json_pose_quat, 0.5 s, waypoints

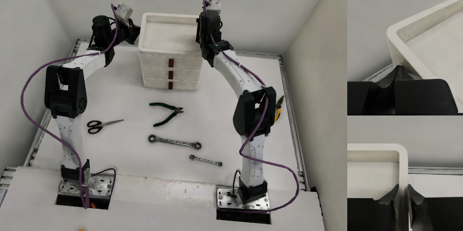R 610 -105 272, 95 2 -30, 3 -100 0, 15. L 624 169 248, 80 -59 -5, -59 -81 0, 0. Camera -123 -25 896, 46 2 -89, 8 -100 2
{"right": {"position": [0.610, -0.105, 0.272], "rotation": [0.008, -0.807, -0.010, -0.590], "gripper": 0.015}, "left": {"position": [0.624, 0.169, 0.248], "rotation": [0.216, 0.689, -0.226, 0.654], "gripper": 0.000}}

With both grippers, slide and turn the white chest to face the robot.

{"right": {"position": [0.608, -0.100, 0.273], "rotation": [0.020, -0.806, -0.022, -0.592], "gripper": 0.000}, "left": {"position": [0.624, 0.170, 0.250], "rotation": [0.208, 0.691, -0.223, 0.656]}}
